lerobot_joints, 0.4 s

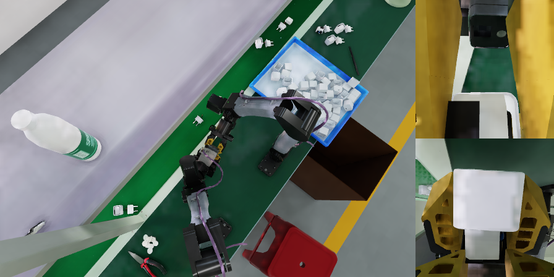R joints 8 93 48 -47 -64 84, 220 -49 99, -14 89 -43, -98 -19 -6, 23. L joints -35 89 28 19 36 28, 221 -44 50, 15 -82 -55, -98 -18 0, 38. Camera 108 115 1001, 17 -20 -96, -77 -63 0
{"right_j1.pos": 8.2, "right_j2.pos": 93.4, "right_j3.pos": 47.8, "right_j4.pos": -46.9, "right_j5.pos": -64.3, "right_j6.pos": 83.7, "right_grip.pos": 25, "left_j1.pos": -34.8, "left_j2.pos": 89.4, "left_j3.pos": 27.9, "left_j4.pos": 18.7, "left_j5.pos": 36.2, "left_j6.pos": 28.3, "left_grip.pos": 41}

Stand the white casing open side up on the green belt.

{"right_j1.pos": 7.3, "right_j2.pos": 96.1, "right_j3.pos": 47.6, "right_j4.pos": -47.7, "right_j5.pos": -63.9, "right_j6.pos": 80.5, "right_grip.pos": 19, "left_j1.pos": -34.8, "left_j2.pos": 89.3, "left_j3.pos": 27.8, "left_j4.pos": 17.9, "left_j5.pos": 35.6, "left_j6.pos": 28.3, "left_grip.pos": 35}
